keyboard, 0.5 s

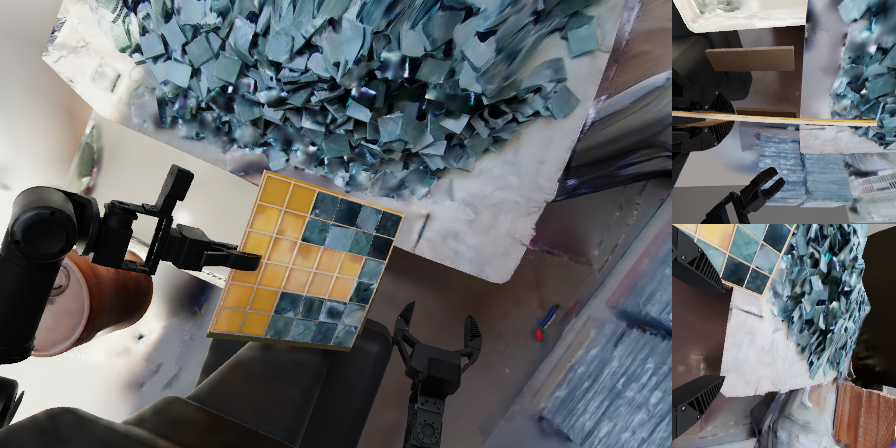R 116 818 -131, 20 58 79, 97 -3 -23, 94. L -226 780 -52, 73 65 -22, 58 -76 -31, 7. Camera 938, -9 100 2, 100 9 0

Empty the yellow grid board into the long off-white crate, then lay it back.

L> d30 r78 s7 i4 j12 x7
